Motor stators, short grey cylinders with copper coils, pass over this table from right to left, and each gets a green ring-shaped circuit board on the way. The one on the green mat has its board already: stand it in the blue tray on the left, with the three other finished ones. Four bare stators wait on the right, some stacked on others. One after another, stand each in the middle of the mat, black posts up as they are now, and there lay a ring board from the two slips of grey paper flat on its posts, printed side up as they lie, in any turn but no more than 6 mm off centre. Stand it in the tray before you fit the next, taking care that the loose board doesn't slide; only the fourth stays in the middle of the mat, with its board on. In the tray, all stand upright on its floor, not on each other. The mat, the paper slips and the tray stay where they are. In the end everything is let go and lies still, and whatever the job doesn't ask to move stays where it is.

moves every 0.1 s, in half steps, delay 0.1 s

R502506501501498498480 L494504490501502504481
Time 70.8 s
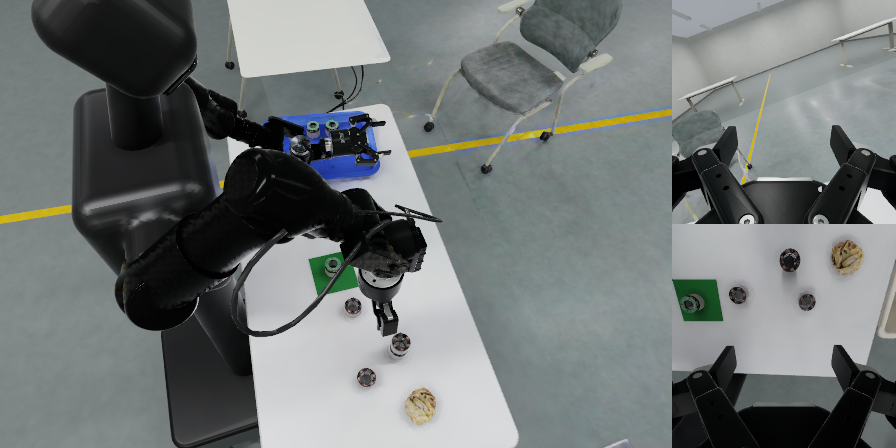C558 R515711331502600501474499597088e480599318 L536739472598501517484467593087e426701446

R504514499501494498480 L489510480500504508481
R509534498503488495487 L471522451500508523487
R513552499506480493500 L457534427501514535500
R519582497509470488500 L435552392502520554500
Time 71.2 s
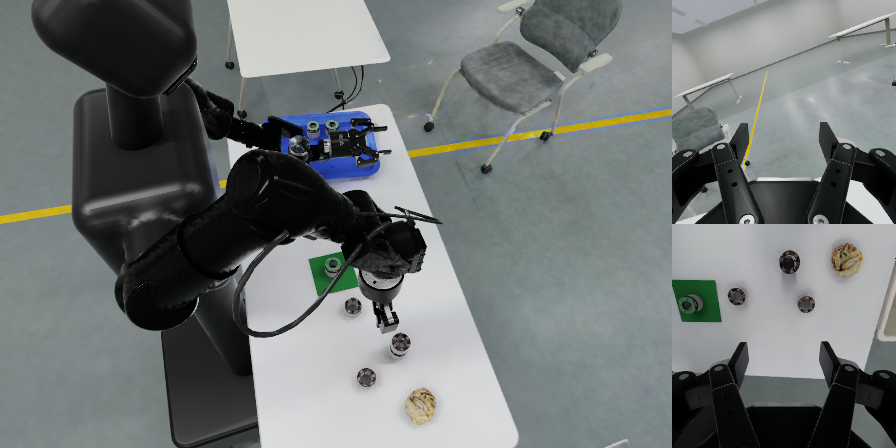C558 R516712331503600501472500596068e481600318 L534740470599505516487467593069e423701447

R526606496512460485500 L418564363503526567500
R530628497515450481500 L403574340504530580500
R534646497516444479500 L391580325504534588500e420490531
R538656498518438478500 L382584318502536594500e450490526
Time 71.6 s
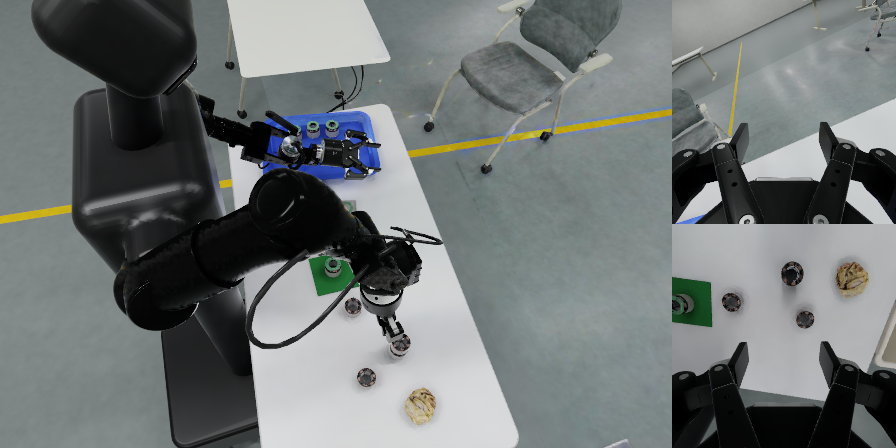C558 R519725330509599506457498590068e488608315 L526749454594532506506465593069e411703450

R544662499519436474500 L376586312504538596500
R541664501521434475500 L372588311503538598500
R539664500521434475500 L368590310503538600500
R533652500518438478500 L368588310503538600500
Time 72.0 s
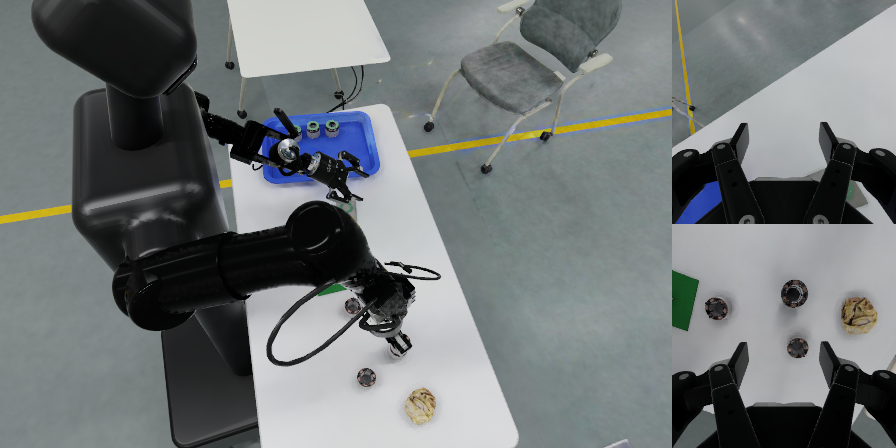C558 R525743329516597516437498578068e495623314 L514759433576564495531471591069e410701453

R529638501518444480500 L368586310505540600500e716388567
R521614499515452483500 L364590324507538599500e734382539
R516594500512460487500 L358596341513538601500e740380501
R513570499509470490500 L364592371517534591500e719388479
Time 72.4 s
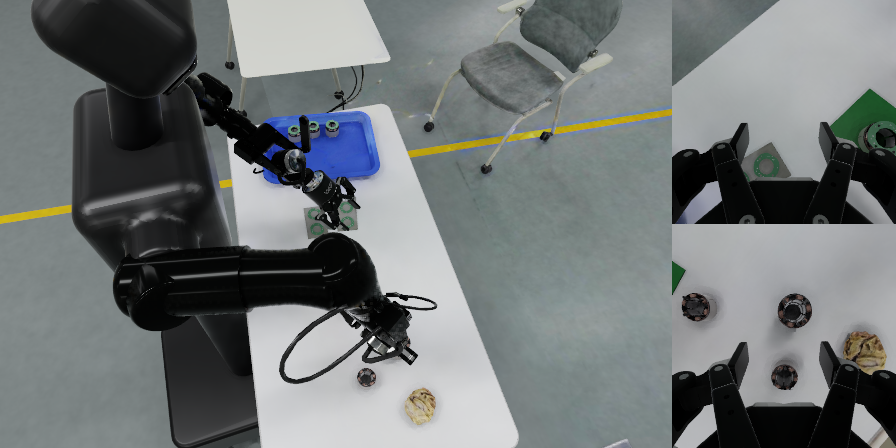C558 R528756329519595525424498565068e498636313 L507764414559579483546484587069e421696456

R510554501506478493500 L377586403519528584500e695400458
R506536500503484495500 L397570434521522568500e663410454
R506524500503490497500 L422552465520516551500
R504514501501492496500 L449534489518510534500
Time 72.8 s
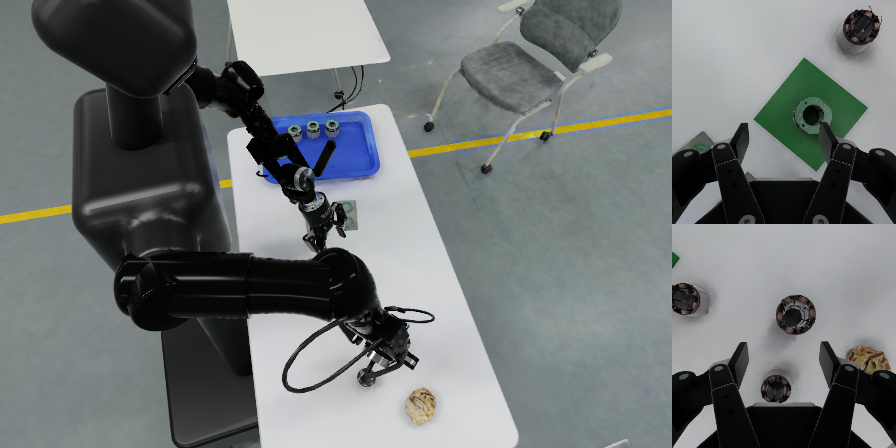C558 R529764329519594529418499557068e498644312 L493773398529593479560499580069e440688455

R504508501 L471518501513506520500
R504506501 L484510504509504513500
R504502501 L493504504506502508500
R506502502 L497502503
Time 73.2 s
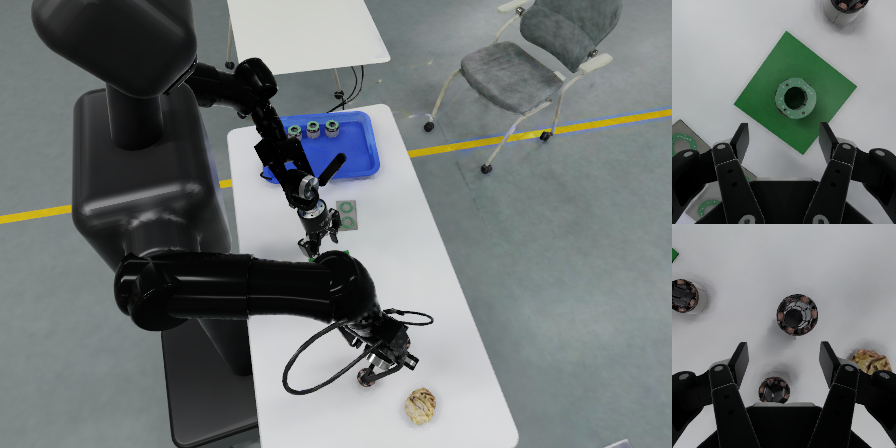C558 R529765329519593530417499555068e498646312 L490775398521596483562500579069e448683452

R504500501
hold
hold
hold
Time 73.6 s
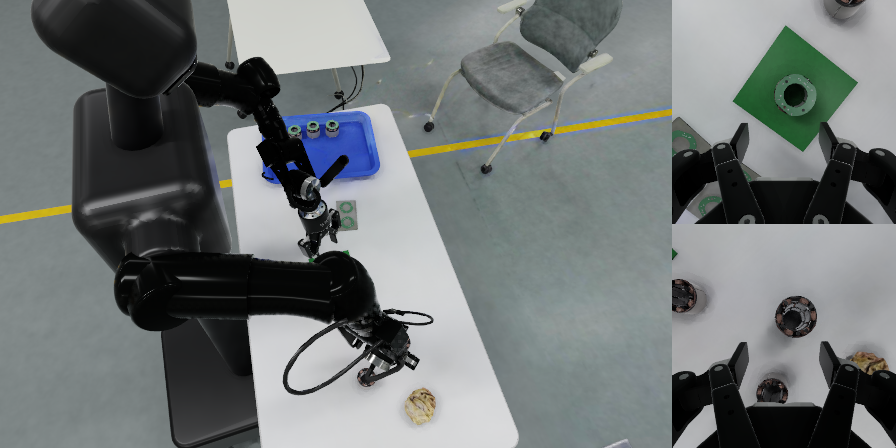C558 R529765329520593530416500554068e498646312 L489775398520597484562500579069e449682451

hold
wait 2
R509498504 L505500489
R518498509 L510500478
R535508517 L515512465
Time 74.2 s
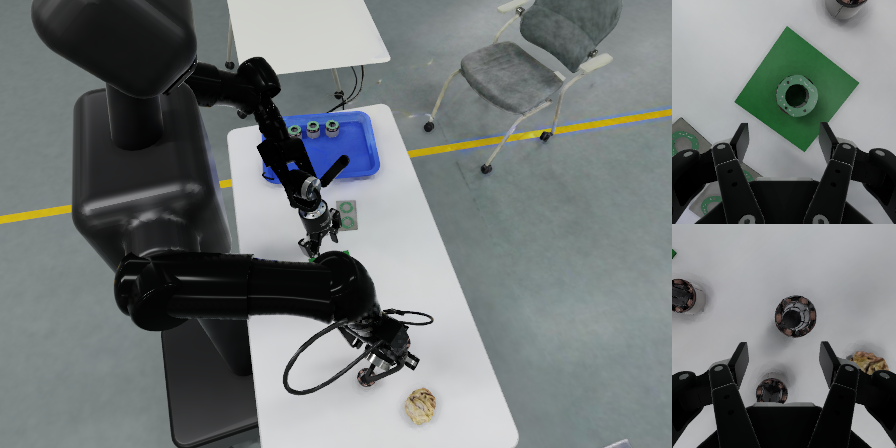C558 R529765329520593530416500555068e498647312 L490775398520597484562500578069e450682451

R547520527 L521524452e533496445
R540542527 L522544456e534498434
R533560525 L520562462
R523560523 L520562472
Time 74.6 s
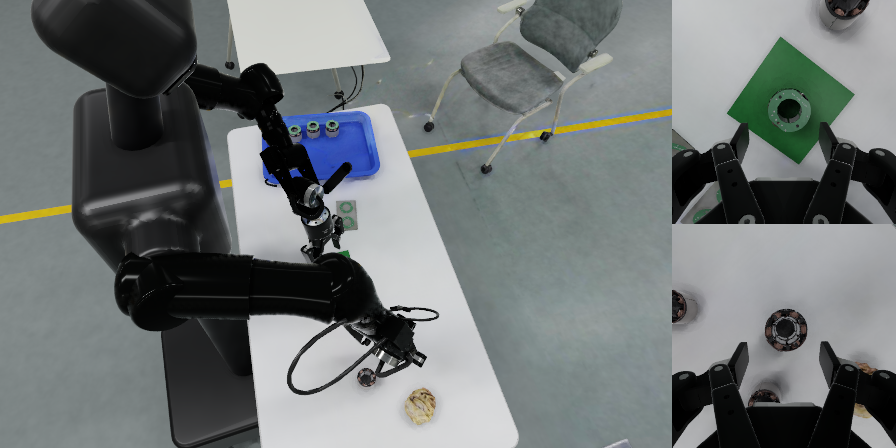C558 R534768331520593530416500555068e498651314 L492779393520597484562500579069e452683445

R516558519 L517558482
R509546515501502502495 L514546487499500498495
R505536512501502502495 L509536490499500498495e512500464
R502524509502502501491 L504526493499500498491e511496474
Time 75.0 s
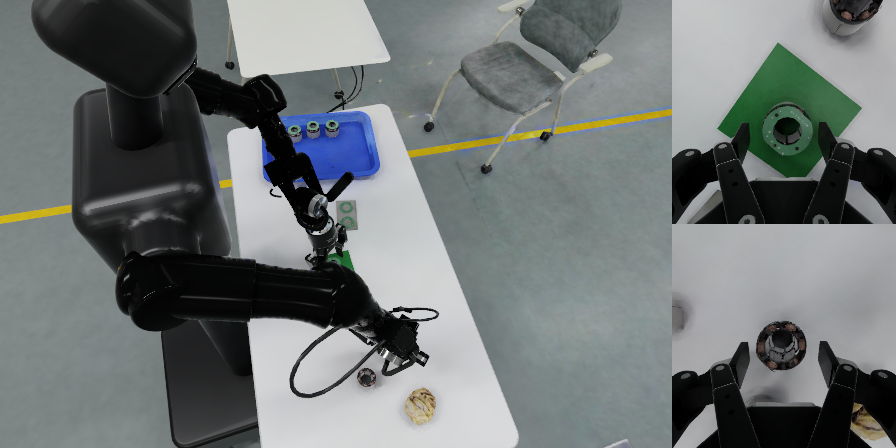C558 R536773333520593530416500555064e497658314 L494784391521597484562500579065e454684439

R500516506502502501491 L502516494500500500491
R499510504500500500491 L505506497500500500491
R499506502500500500491 L502504499500500500491
R499504502500500500491 L502502499500500500491
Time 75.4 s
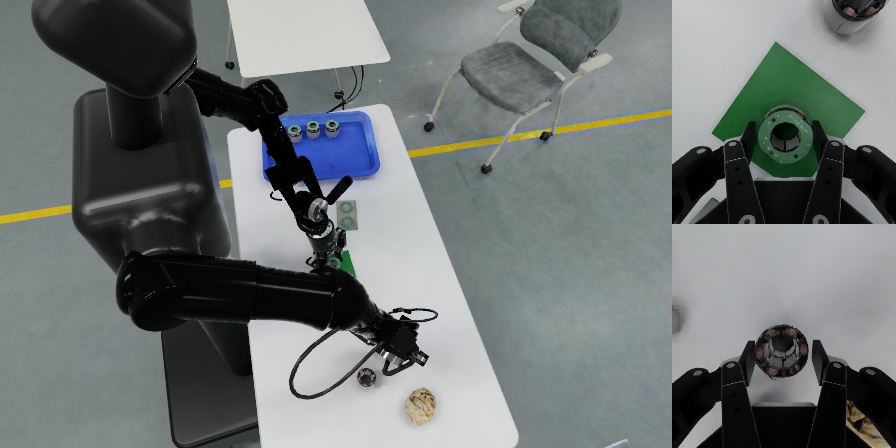C558 R537775333520593530417500555054e496661315 L494786391521597484562500579054e455684437

R499502502500500500491 L501500498500500500491
R500502500500500500491 L501500498500500500491
R500500500500500500491 L502500501500500500491
R500500500500500500495 L502500501500500500491
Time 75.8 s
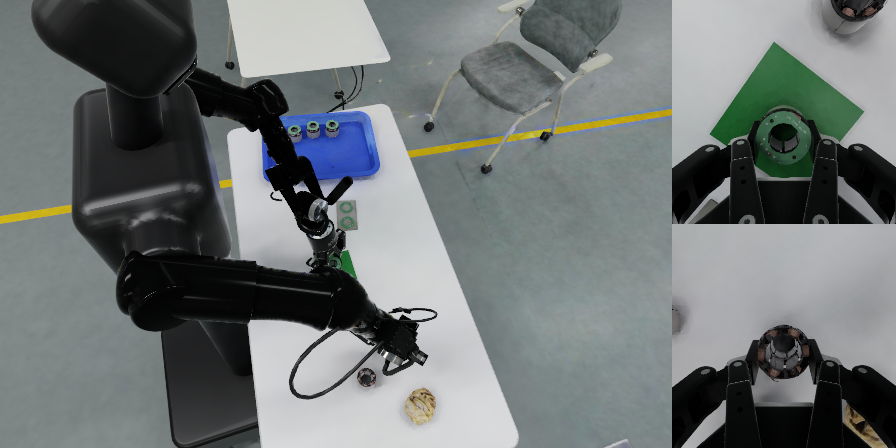C558 R536775334519593530416500555047e496661315 L494786390520597484562500579046e455683436

R500500500500500500495 L502500501498500499495
R500500500500500500495 L502500501500500500495
R500500500500500500505 L500500500500500500495
L500500500500500500505
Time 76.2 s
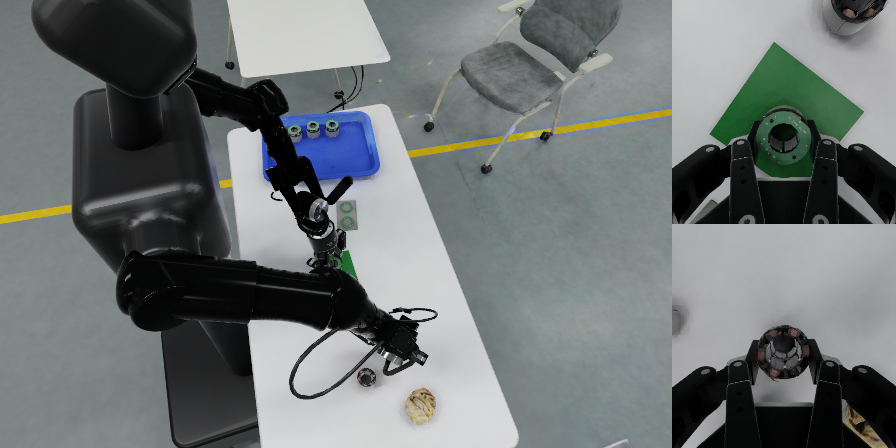C558 R536775334519593530416499555047e496661315 L494786390520597484562500579046e455683436

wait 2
R498492499500500500490 L499488504500500500490
R498484501 L496476507
R488472515 L484460537
R478460529500496500490 L473446565500502500490
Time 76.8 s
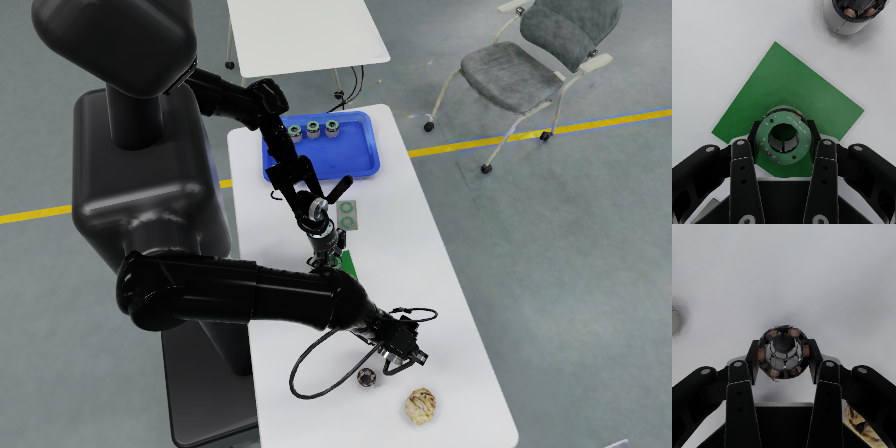C558 R536775334519593530416499555047e496661315 L494786391521597484562500579046e455682438

R459460555500492500490 L455448610
R442464578500490500490 L441452646500504500490e472424637
R421476603500486500490 L429460674e457416646
R408486623500482500490 L421466692500506500490
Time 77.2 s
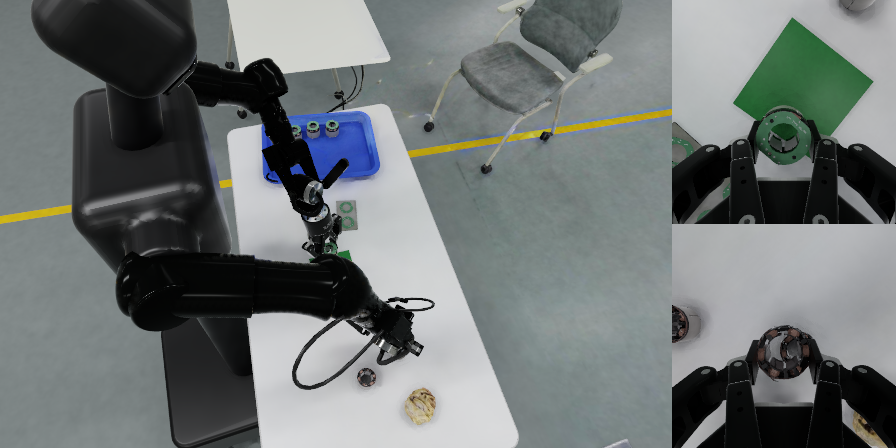C558 R531771340518594530415499553047e497655319 L490780404521597484563499578046e453676451

R398492635500482500490e494472563 L412470702
R393496641500480500490e490482561 L408470707498506501490
R387500646500480500490 L405472711498506501490
R385502648500478500490 L403472710498506501490
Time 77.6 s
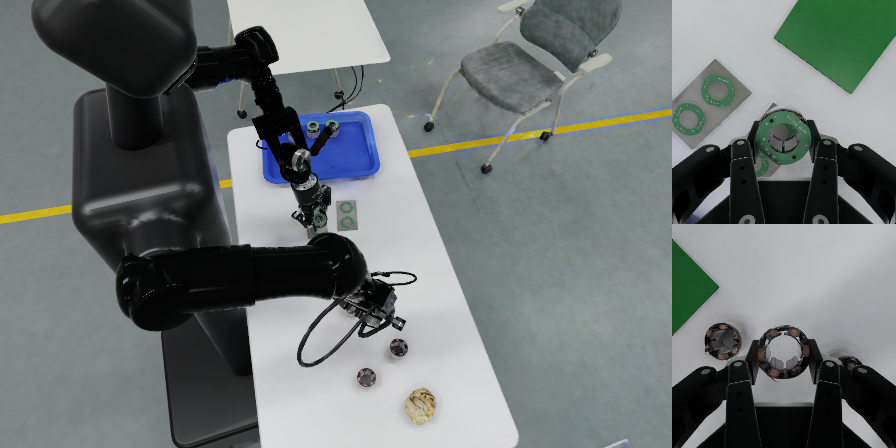C558 R521771356516593532412499547047e496653326 L481777428521597484564499576046e446667466

R384502649500478500490 L403474712498506501490
R382502651500478500490e478516560 L401474712498506501490
R385510646500478500490e473530555 L400474714498506501490
R389518640500478500490 L400474716499506502490e396446557
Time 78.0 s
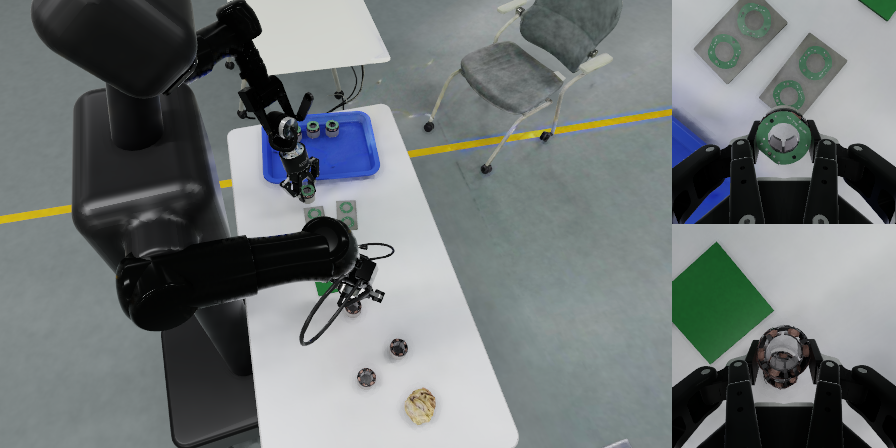C558 R509772373514593533409500541047e494655333 L472775451521596483566499575046e436659477

R401534619500482500490 L404488706499506502490e410470543
R422546601501486498490 L408502693499506502490
R445550576501490498490 L417532658501506504490
R463552554501492498490 L431554629
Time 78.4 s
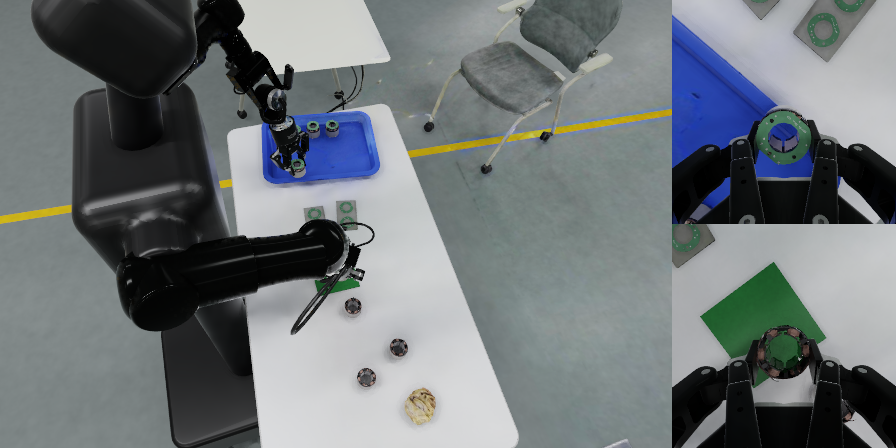C558 R498776384511594534406499534047e491661336 L464774471521596482567499574046e428655481

R478548536 L447564590
R488542522 L461568560
R495536511 L474560535
R498530506 L485552519
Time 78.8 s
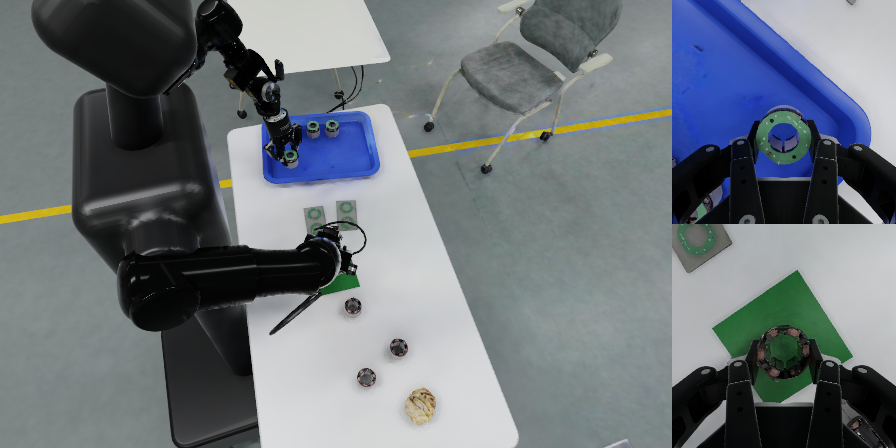C558 R495782389511593534405499532047e488671333 L458780483519597483568499573046e426661481

R499524502 L489540510
R499518502 L493532504
R499512502 L496522501
R499506502 L496516499
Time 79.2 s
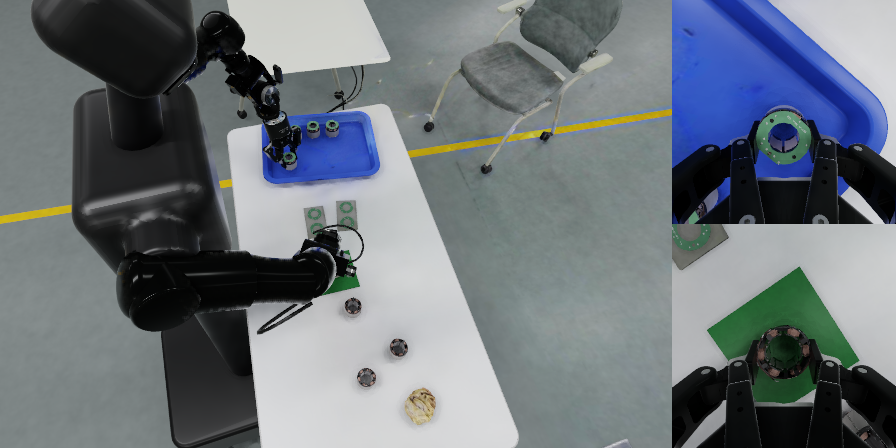C558 R495785390511593534405500532047e486676331 L457785485519597483569499572046e426666479

R499502502500500500515 L499510498498498499515
R499500502500498500515 L499508496498498499515
R499500502500498500511 L499506496498498499512
L497504495
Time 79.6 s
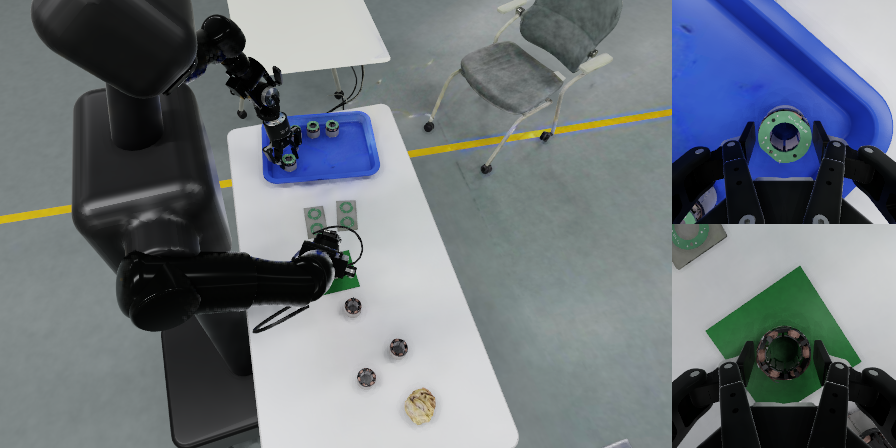C558 R495785390511594534405500532060e485677331 L457786485519597483569499573059e426668478

L497504495
L499502498
hold
hold
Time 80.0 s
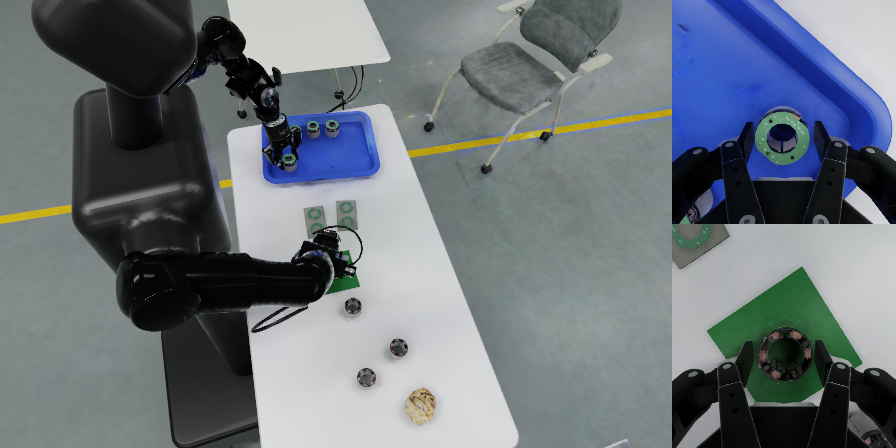C558 R494785390511593534405499531060e485678331 L457786485519596482568500573060e426668478

hold
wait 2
R502492501 L500486500
R500484500 L500474500
R502462501 L501444498
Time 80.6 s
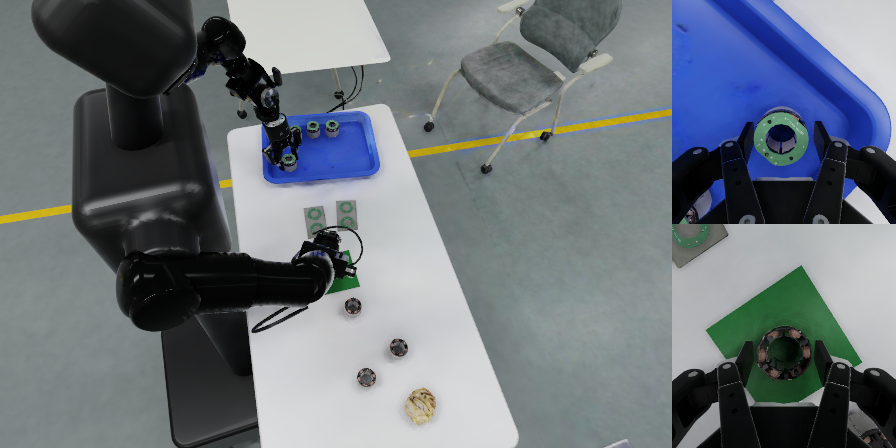C558 R495785390511594534405500532060e485677330 L457786484519596482568500573060e426667479

R498444501 L502420501
R499430496500502500508e535462460 L513418474502502501495
R501424490502504501508e536460451 L521424450502504501495
R504430468502508501505 L539454407
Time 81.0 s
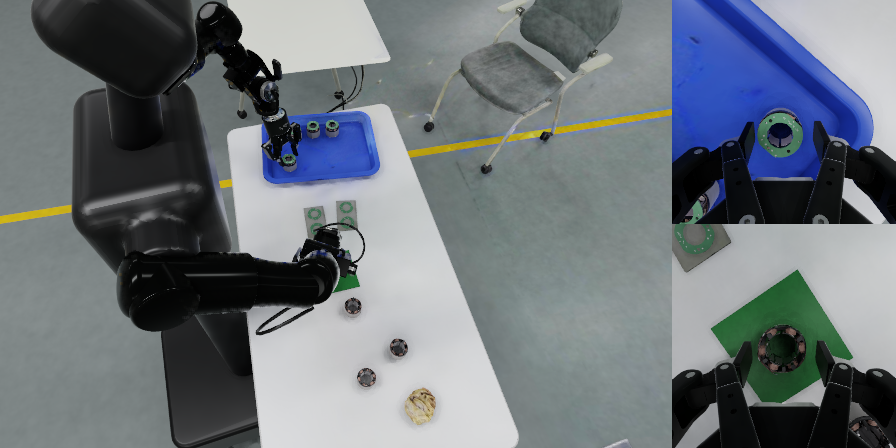C558 R495780389511594533405499533066e488674327 L458778483519596481568500573056e426660481

R510440447502512499500 L555480370504506501500
R516460415501518498500 L567504340504508501500
R521476390501524498500 L577520318504510501500
R523492374502528499500 L583530303503510503500
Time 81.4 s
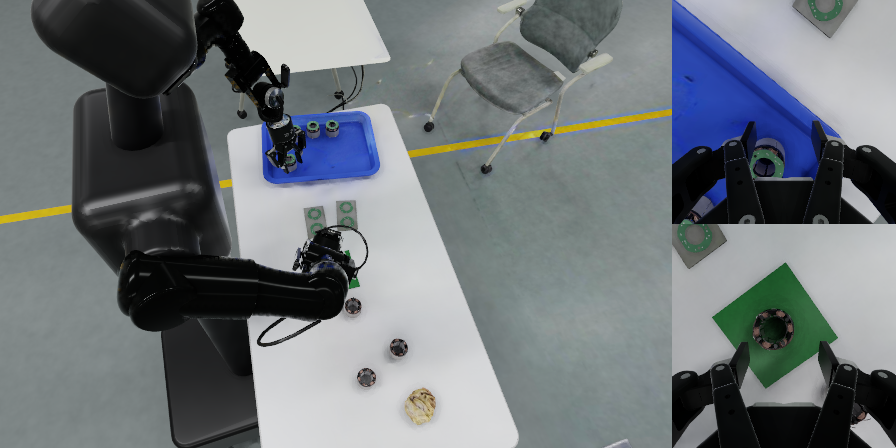C558 R497774382513594533407500538067e492670318 L464777468518597482570500572056e429658480

R523504363502532501500 L585536295503510503500e581570436
R518510368502530501500 L585540295503510503500e582580424
R516514378500528500500 L583542296503510503500
R512512400500522500500 L568542319503508503500
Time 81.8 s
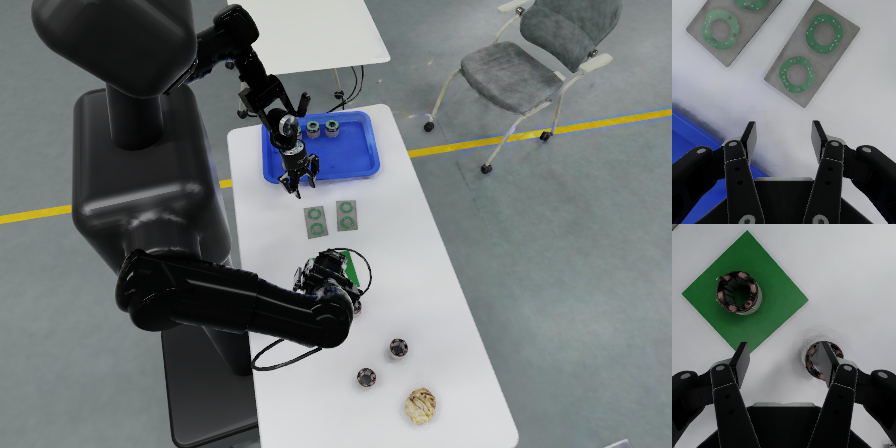C558 R500775367517593531412500548067e493669307 L474781446517597482572500569056e438665473

R509512420500518500500 L560540344503506503500
R503508441500512500500 L544536379
R501508457500508500500 L533532407
R499506471 L521528435
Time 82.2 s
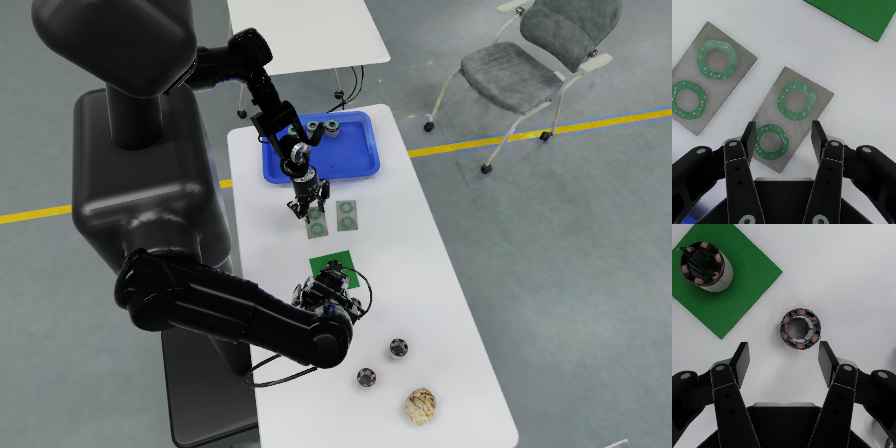C558 R501776359520593530416500554067e492668301 L480786430516597483574500567056e445672465

R497504481 L516524457
R497502489 L510518471
R495502495 L507512483
R495502497 L504508491
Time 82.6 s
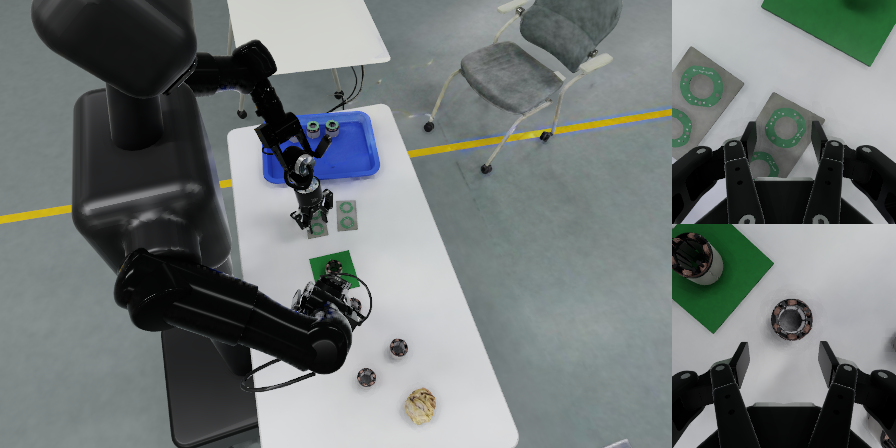C558 R502776356520593530417501555067e492668299 L482788425515597483574500567056e447676461

R494502498 L503504495
R494500500 L502504499
R496500501
hold
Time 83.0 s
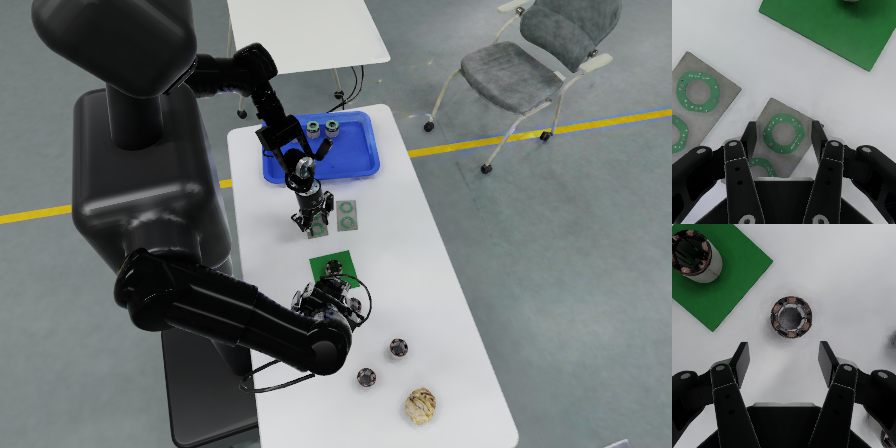C558 R502776356520593530417500555067e492668299 L482789424515597483574500567056e447676460

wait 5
L498502501
L498504501
L498506501
L498508501
L500510500
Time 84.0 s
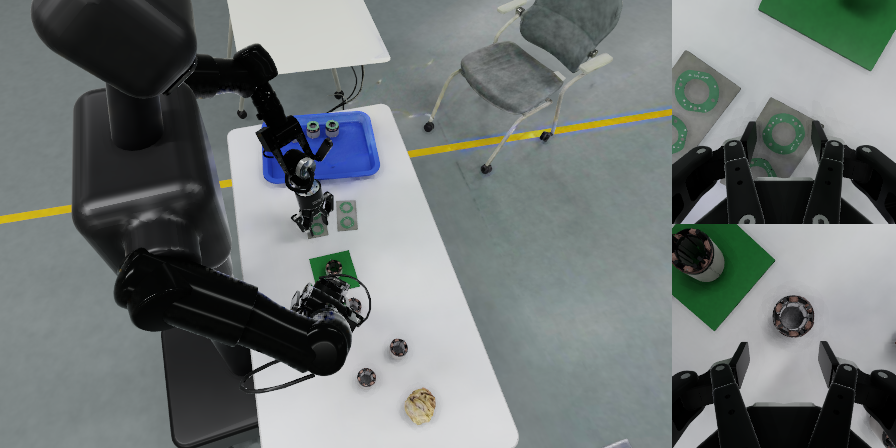C558 R501776356520593530417500555067e492668299 L482789425515597484574500567056e447677459

L500510500
L499510498
L499510498
L499510498
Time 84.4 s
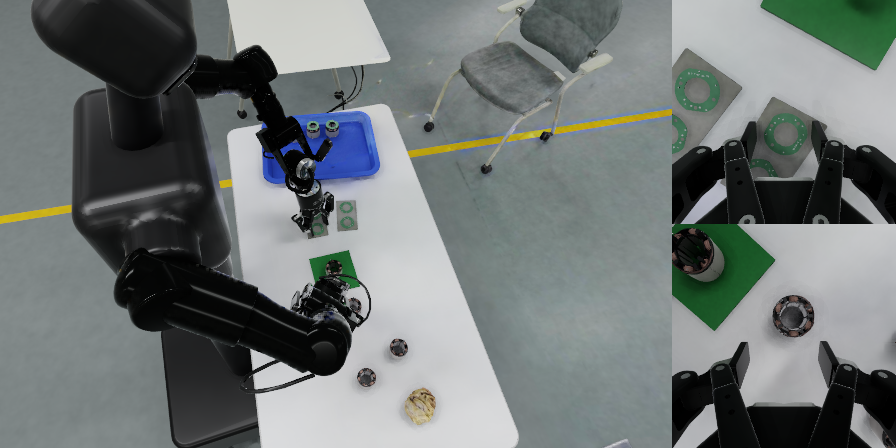C558 R501776356520593530417500555067e492668299 L483790425515597484574500567056e447677459

L499510498e509500490
L499510498e509500490
L499510498
L500500500
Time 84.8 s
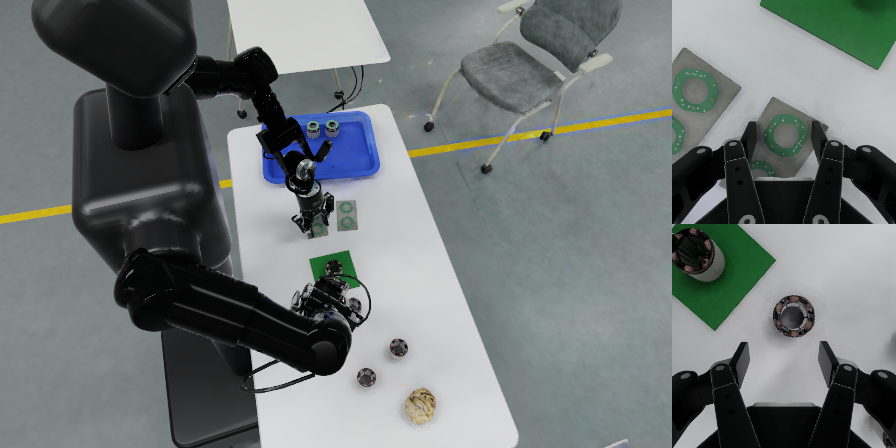C558 R501776356520593530417500555067e492668299 L483791425515597484574500567056e447678458

hold
hold
L498496499
L498494499
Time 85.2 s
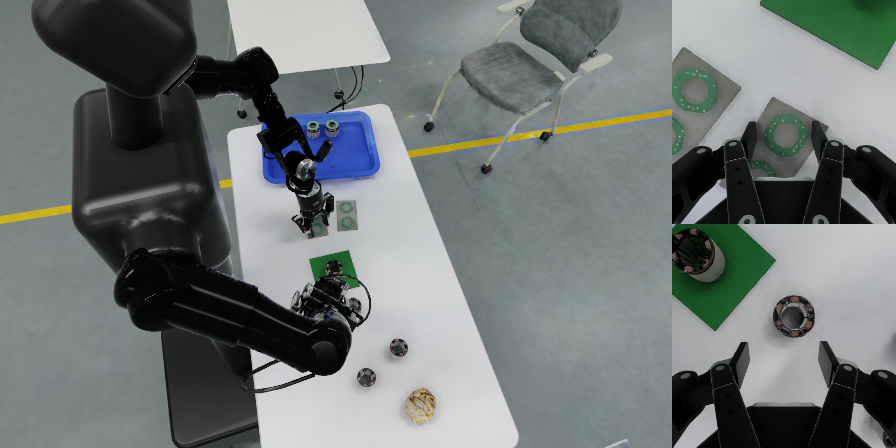C558 R501776356520593530417500555067e492668299 L483791425515597483574500567056e448677458

L498492499
L498494499
L499494502500500500478
L501496502500500500478
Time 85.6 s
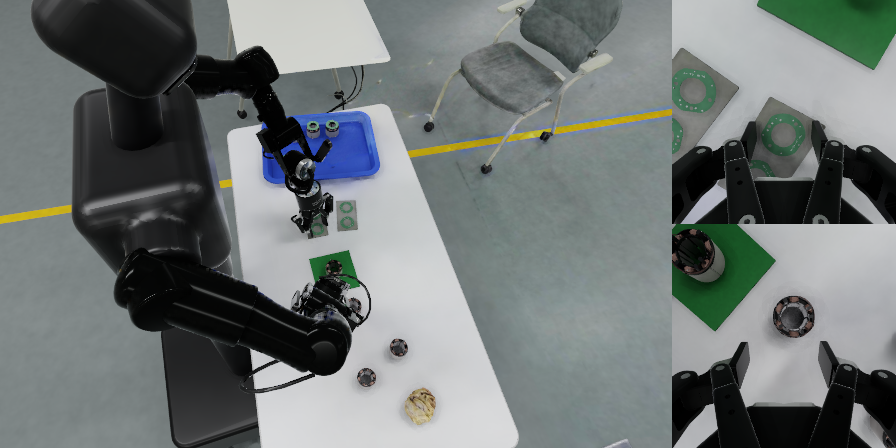C558 R501776356520593530417500555067e492668299 L482791425515597483574500567052e448677458

L501496502500500500486
L498498499500500500493
L499500502500500500493
L499500502500500500493
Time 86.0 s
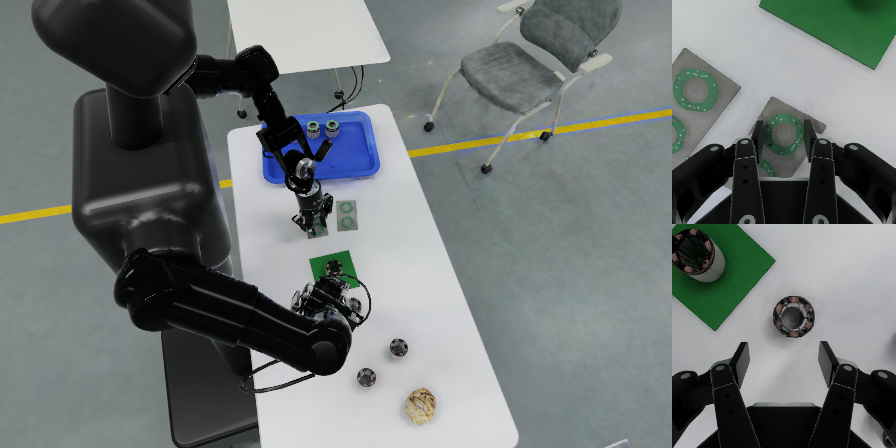C558 R501776356520593530417500555067e492668299 L482790425515597483574500567041e448677459

hold
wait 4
L503488497
L503478495
L512456470500494500490
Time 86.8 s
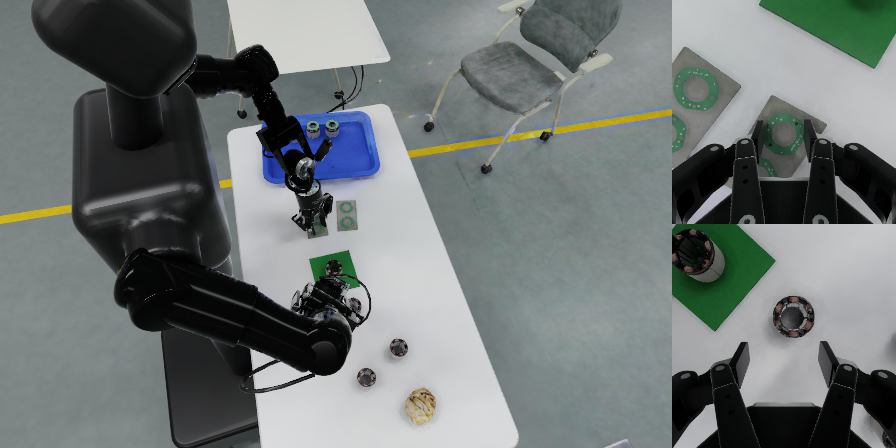C558 R501776356520593530417500555067e492668299 L482790425515597483574500567041e448676459

L521436445500490500490
L536426404500480500504
L547420370500474500500
L555424345500470500490e555494424
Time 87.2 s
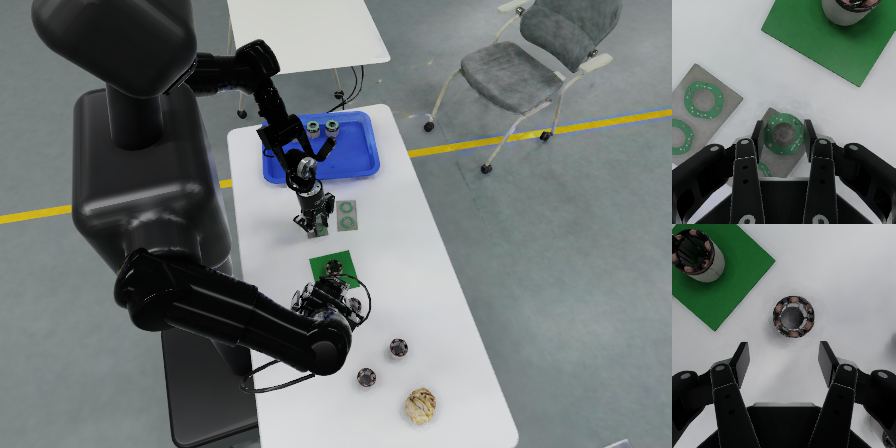C558 R501776356520593530417500555067e492668299 L485783418517597484570500571041e450674457

L557426329500468500490e563498401
L550442340499472502504
L543458354499474502500
L533480383501480502490
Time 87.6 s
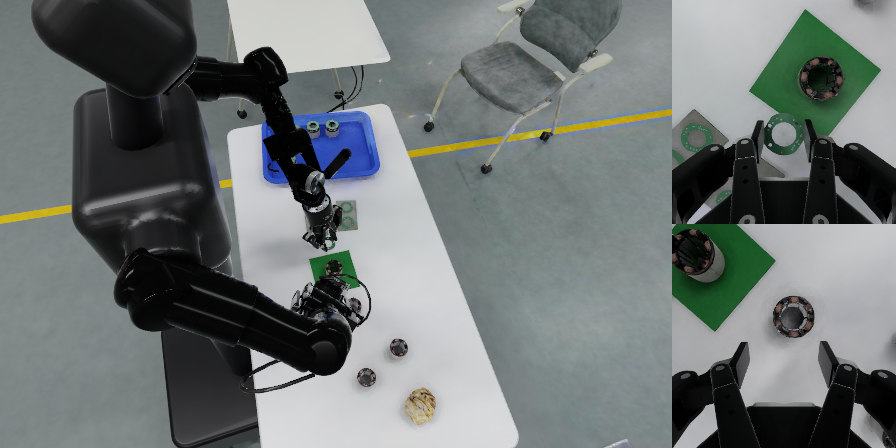C558 R501776356520593530417500555067e492668299 L492777403519597486562500579041e455674450

L525498405501484502490e533504407
L516510432501488502504e527500422
L511518451500492500500
L508518469500494500490
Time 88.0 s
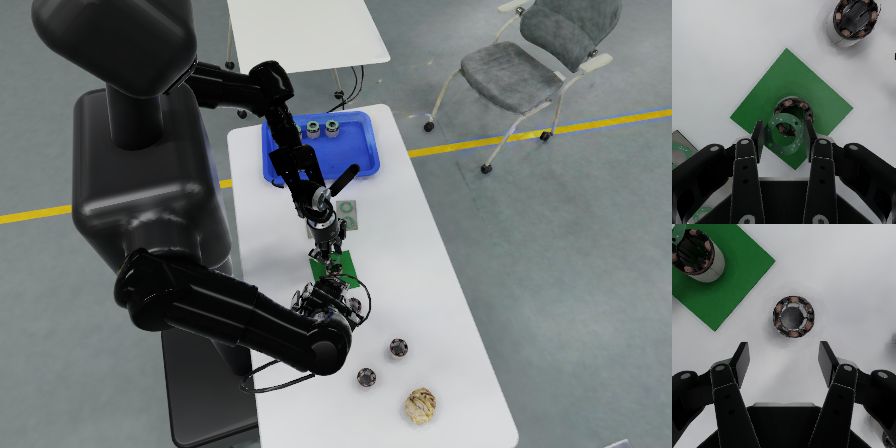C558 R501776356520593530417500555067e492668299 L495776391519597488556500583041e459675440

L506518479
L504512486500498500504
L501508490
L500506492500500500490
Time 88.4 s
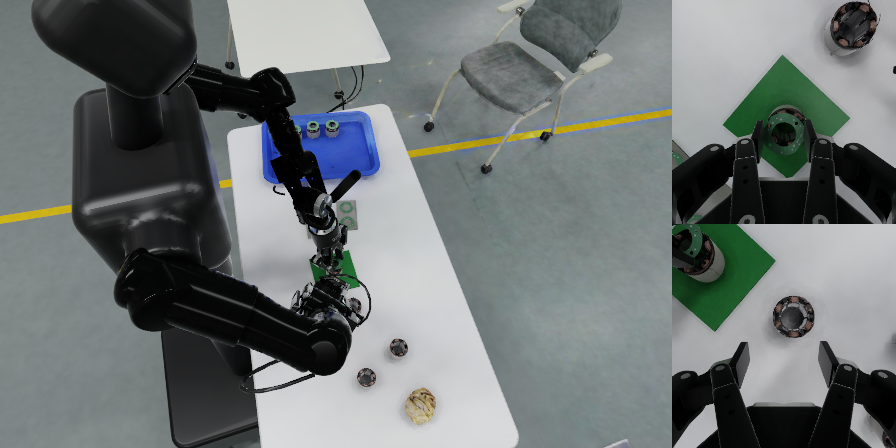C558 R501776356520593530417500555067e492668299 L496777389519597488554499584041e460676436

L498504493
L497504495500500500504
L497502495
L497502497500500500490
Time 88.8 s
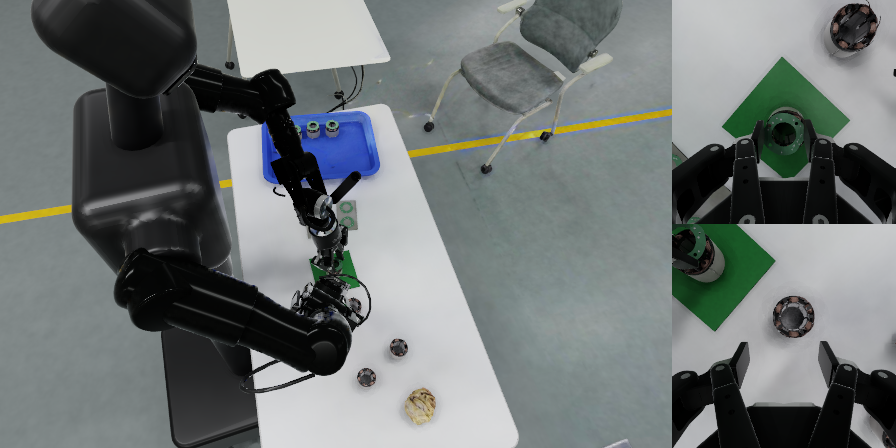C558 R501776356520593530417500555067e492668299 L496778389520597488554499584041e460676435

L497502497
L496502499500500500504
hold
L499500502500500500490
